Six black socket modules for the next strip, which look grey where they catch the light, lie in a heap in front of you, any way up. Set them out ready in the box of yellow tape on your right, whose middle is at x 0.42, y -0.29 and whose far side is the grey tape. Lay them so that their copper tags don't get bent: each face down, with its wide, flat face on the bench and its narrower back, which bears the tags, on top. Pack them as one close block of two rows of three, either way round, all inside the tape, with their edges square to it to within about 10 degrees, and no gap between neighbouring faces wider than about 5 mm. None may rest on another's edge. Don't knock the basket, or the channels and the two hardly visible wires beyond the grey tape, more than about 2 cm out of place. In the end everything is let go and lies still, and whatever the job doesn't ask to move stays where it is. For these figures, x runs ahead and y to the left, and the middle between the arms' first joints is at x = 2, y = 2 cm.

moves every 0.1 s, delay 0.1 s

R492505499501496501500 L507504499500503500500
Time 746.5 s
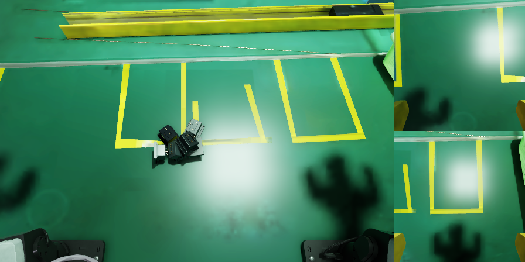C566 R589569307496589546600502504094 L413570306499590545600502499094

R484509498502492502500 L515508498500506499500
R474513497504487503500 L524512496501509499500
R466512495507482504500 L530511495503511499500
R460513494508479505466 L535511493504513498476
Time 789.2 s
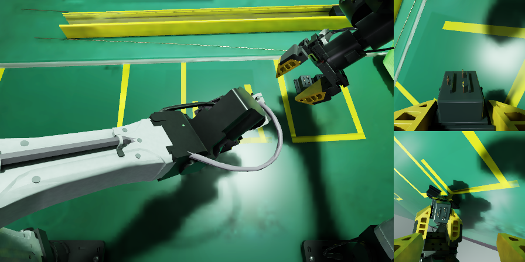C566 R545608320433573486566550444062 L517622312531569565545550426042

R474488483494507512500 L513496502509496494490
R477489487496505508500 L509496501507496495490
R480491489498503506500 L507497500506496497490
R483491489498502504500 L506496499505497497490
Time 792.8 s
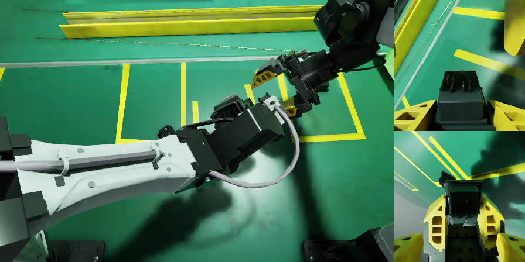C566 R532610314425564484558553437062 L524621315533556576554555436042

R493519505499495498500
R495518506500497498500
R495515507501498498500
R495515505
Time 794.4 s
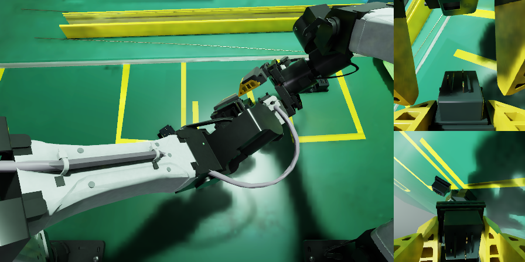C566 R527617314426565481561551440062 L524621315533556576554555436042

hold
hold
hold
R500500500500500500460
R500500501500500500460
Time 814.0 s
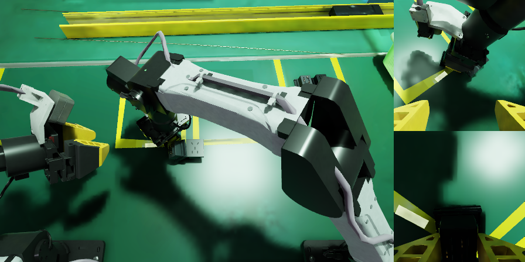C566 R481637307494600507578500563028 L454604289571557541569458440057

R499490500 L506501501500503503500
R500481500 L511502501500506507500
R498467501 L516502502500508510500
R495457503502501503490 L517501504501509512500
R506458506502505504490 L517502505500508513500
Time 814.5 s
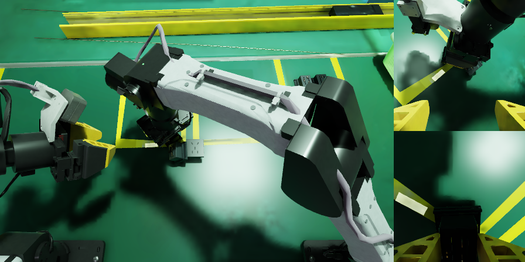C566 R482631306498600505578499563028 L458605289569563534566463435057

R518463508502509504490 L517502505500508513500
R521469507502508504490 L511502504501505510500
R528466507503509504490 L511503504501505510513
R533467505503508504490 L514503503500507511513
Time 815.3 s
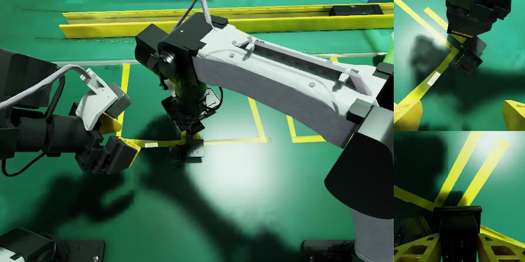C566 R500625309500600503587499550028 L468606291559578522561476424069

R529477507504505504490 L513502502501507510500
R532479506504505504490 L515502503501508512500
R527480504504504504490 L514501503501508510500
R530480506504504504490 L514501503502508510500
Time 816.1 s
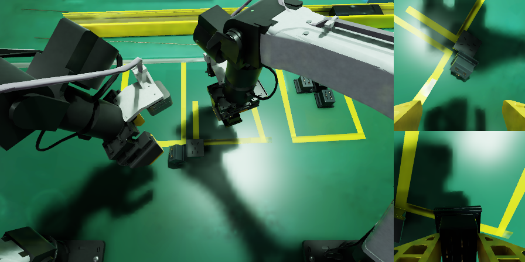C566 R521622314500600503593499537028 L477606293545588512552485416069

R527485505504502503490 L514502503502509509500
R530484506505503503490 L515503503502509510500
R532486506505502503490 L515502502502509511500
R528486505504502503490 L515502502502508509500
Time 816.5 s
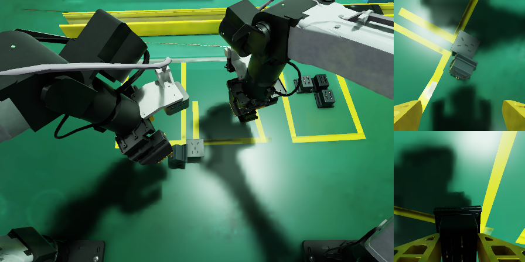C566 R532622316500600503595500531028 L482607294537593508546489412069

R530486506504502503490 L514503502502509510500
R532488506504503502490 L514503502502510511500
R527488505504502502490 L513503502502509509500
R529488507505502502490 L513503502502509509500
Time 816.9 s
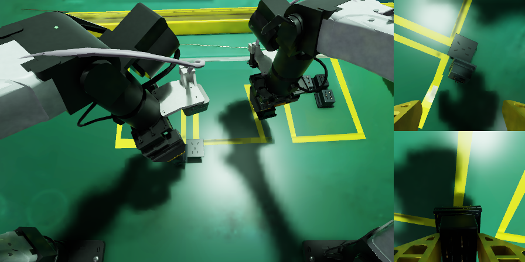C566 R542623318500600502597500525028 L486607294529595505540493409069

R532489507505502502490 L514503502501509510500
R527489505505502502490 L513503502502508508500
R529490506505502502490 L513505501502509509500
R530491507505503502490 L513504501501510511500
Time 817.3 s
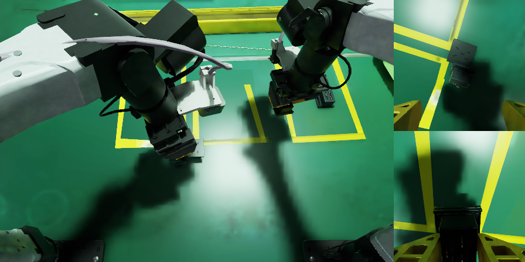C566 R553624321500600503598500519028 L490607295520598502534495406069

R535492508504504501490 L517505502501511512500
R536493509504504501490 L517507503501512512500
R532495509505504501490 L515507502502512512500
R530498508504504501490 L515507502502512512500
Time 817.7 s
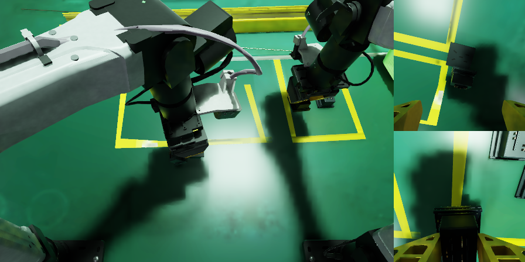C566 R564624324499600503599500512028 L494608296510599500525497403069

R524503507503504501490 L514508502502512512500
R519508509502504500490 L513510503502513513500
R511514508 L511512502501513514500
R507519508 L510513502501514514500
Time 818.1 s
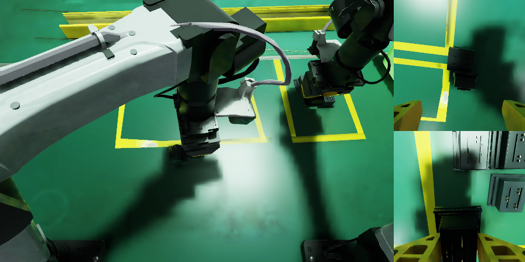C566 R572626327499600506600500505028 L499610297498600498515498401069

R505518507 L507515502502514513500
R504516506 L504516501502513512500
R503510503 L501513500501510510500
R502507501 L500513500501507507500
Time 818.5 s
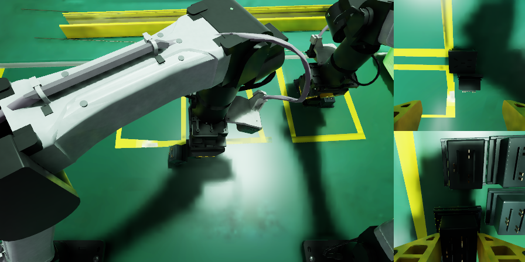C566 R574632330500600506600500504028 L501613297486599498504499400069

R502504501 L500512500501505504500
R502504501 L499513499501504503500
R502505501 L498516497501503503500
R501504501 L497517496500503504500
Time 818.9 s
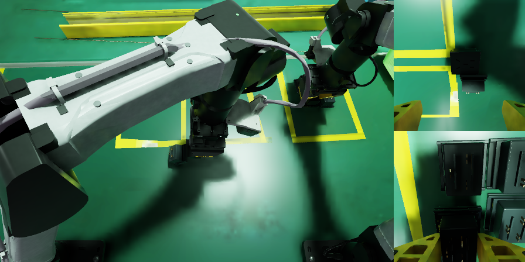C566 R574634331500600506600500504028 L500615298484599499502500400069

R501504500 L496514496500503503500
R501503500 L498511497500503503500
R501502500 L497508496500503503500
L498506497501502502500
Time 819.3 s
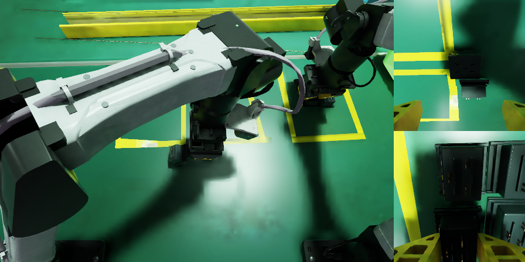C566 R574635331500600506600500504028 L500618298483599499501499400069

L498506497501502502500
L498505497501502502500
L498503497501502502500
L499502497
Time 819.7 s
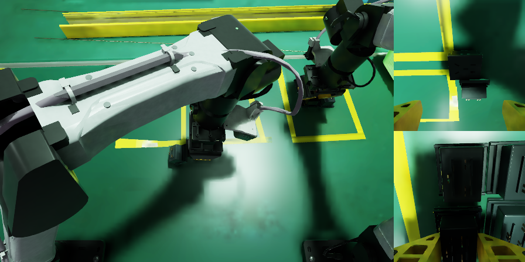C566 R575635331500600506600500505028 L499620298482598499501499400069

L501500497
L501499498
hold
hold
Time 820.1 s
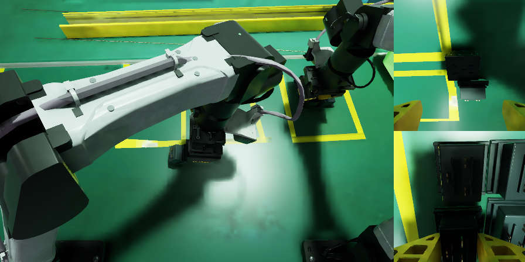C566 R575636331500600505600500505028 L499620297481598500499500400069

hold
R500498500
hold
R500498500
R500498500
R500498501
R500497501
R500497501
R500497501
R500497501
R500497501
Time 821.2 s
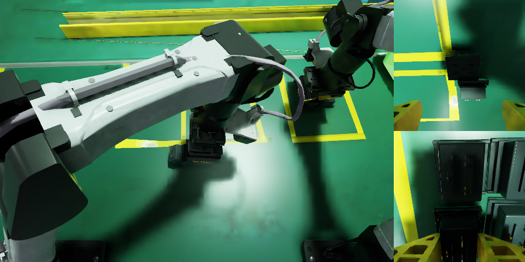C566 R575636331499600505600500505028 L499620297481598500499500400069

R500497501
R500497501
R500498501
R500497501
R500498501
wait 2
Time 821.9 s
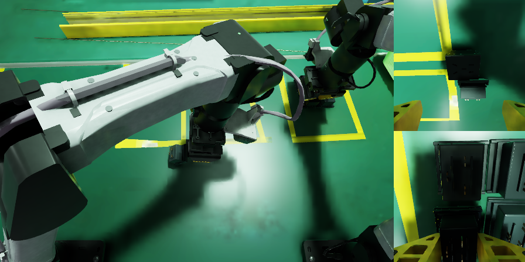C566 R575635331499600506600500505028 L499620297481598500499500400069

hold
R500501501 L499509500
R501503501 L498517500
R501504502 L496523499
R502505502500501499490 L495525498
R502506502 L495523499
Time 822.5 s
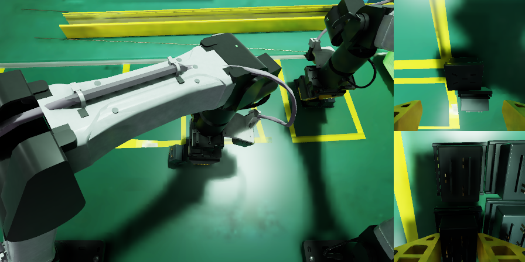C566 R575635331499600506600500505028 L499627297482598501499501400069

R502507502 L494520499
R502507501 L495512500
R502508501 L495511501
R502508501499501498490 L496511502
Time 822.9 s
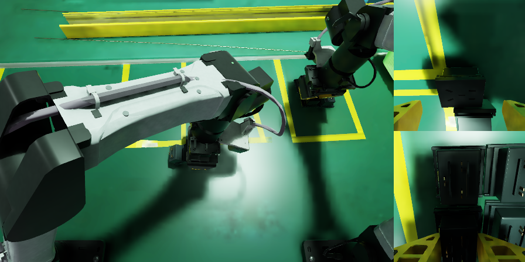C566 R575635332499600507600500505028 L498632296481598500499500400069

R502508501 L496510501
R501509501 L496509501
R501509501 L497509502
R501509501 L496510502
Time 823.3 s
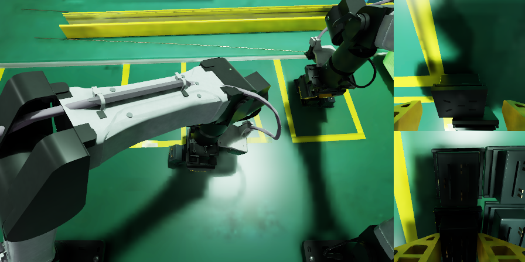C566 R575635332499600508600500505028 L498635296482598501498500400069

R501509501 L496510501
R501509501 L495511501
R501509501 L496508501
R501509500 L497506501
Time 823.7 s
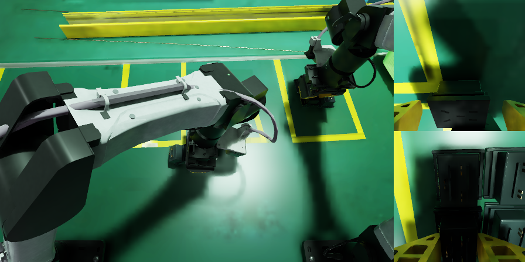C566 R575635333499600508600500505028 L498638296482598501498501400069

R501508500 L497504502
R501505500 L497504502
L498504502
L497504502
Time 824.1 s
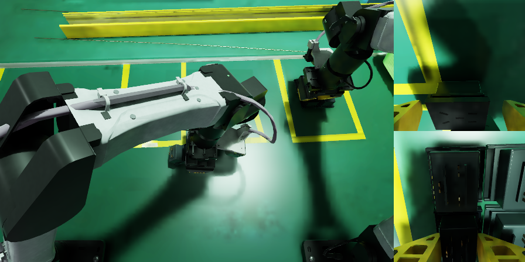C566 R576637332501600506600499504028 L498638296482598501498500400069

L497503502
L498503502
L498503502
L498503501
L498503501
L499503500
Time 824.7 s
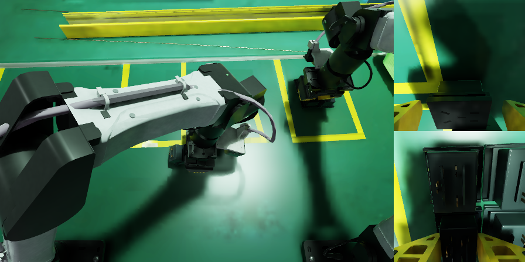C566 R576638332501600506600499504028 L497638296482598501498500400069

L499503500
L499503500
L500503500
L500503500
L500502500
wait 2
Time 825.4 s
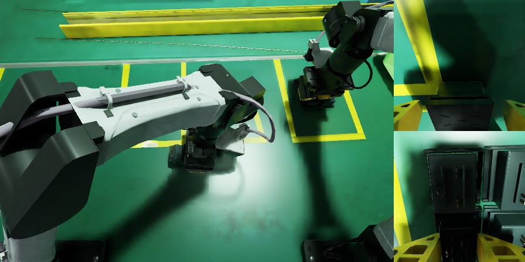C566 R576637332501600506600499504028 L497639296481598500499500400069

hold
R500500500501500500514 L500500500500500500460
L501500500500500500460
L501500500500500500460
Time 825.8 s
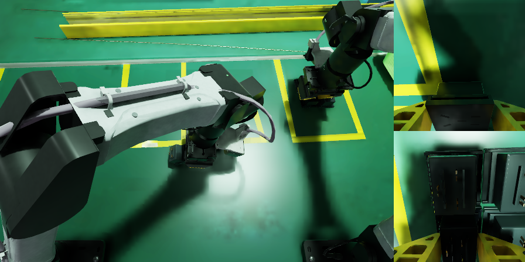C566 R576637333501600507600499504040 L497639296481598500499500400044

R500500497499500500490 L501499500500500500460
R500500497499500500490 L501499500500500500460
R500500498499500500495 L501499501500500499460
R500500498
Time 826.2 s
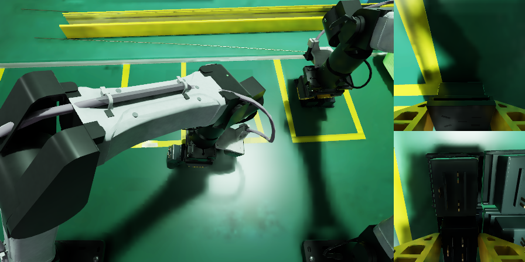C566 R576637333501600507600499504031 L497639296481598500498500400044

R500500498
R500500498
hold
hold
hold
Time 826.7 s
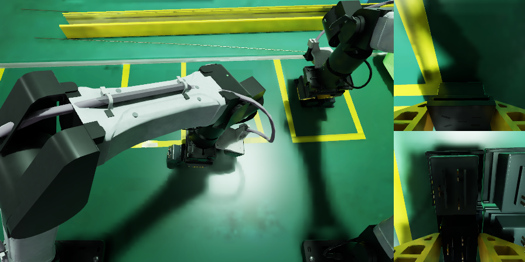C566 R576637333501600507600499504031 L497639296481598500498500400044

hold
hold
R500494500 L502492500
R500488500 L502485499
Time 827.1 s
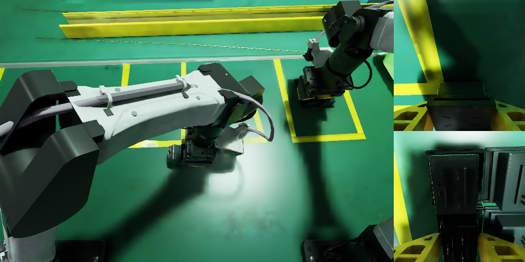C566 R576637333501600506600499504031 L497639297481598500499500400044

R500477502 L502477499
R500468506503500500500 L502472499
R497462508506499507500 L504470500501501495490
R494459509508498514500 L505470500502502490490
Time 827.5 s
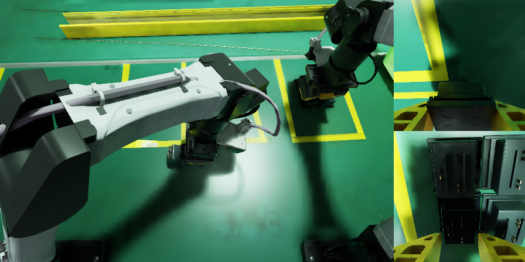C566 R576633331501600502600499504031 L497633297480598500498499400044

R486458507508497521500 L503470500502503485490
R480458507508497525500 L502467501502503480490
R471460505509496528500 L501471500501503478490
R466461504509495529500 L500475499500504479490
